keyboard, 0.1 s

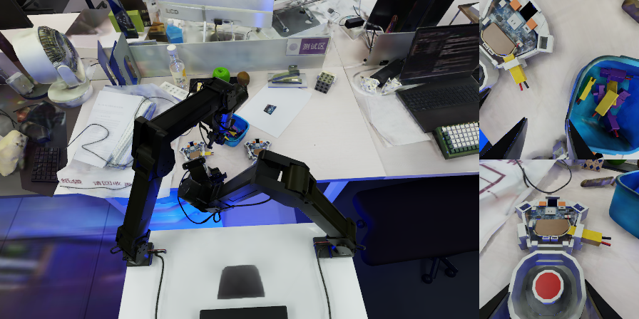R -159 812 441, -25 46 85, 95 -8 32, 62. L -86 733 535, -18 98 12, 41 -4 91, 34. Camera 830, -2 85 52, 100 2 0

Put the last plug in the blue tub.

R> a3 f2 s1 e3 x41 L> a6 f13 s7 q1 j2
